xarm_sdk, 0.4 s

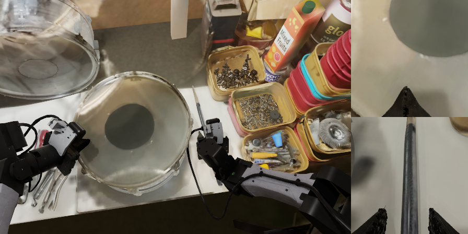R 369 -85 13, 80 5 -59, 6 -100 0, 40. L 348 278 154, 45 -56 -69, -78 -63 1, 0. Camera 149 53 750, 37 -5 -93, -14 -99 0
right.set_servo_cartesian([368.9, -85.3, 13.3, 179.8, -53.6, 3.8])
right.set_gripper_position(360)
left.set_servo_cartesian([347.8, 277.6, 154.0, 179.4, -46.0, -50.7])
left.set_gripper_position(0)

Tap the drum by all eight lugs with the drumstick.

right.set_servo_cartesian([367.8, -86.5, 9.5, 179.1, -53.0, 4.4])
right.set_gripper_position(0)
left.set_servo_cartesian([345.9, 279.5, 148.0, 178.9, -44.4, -49.8])
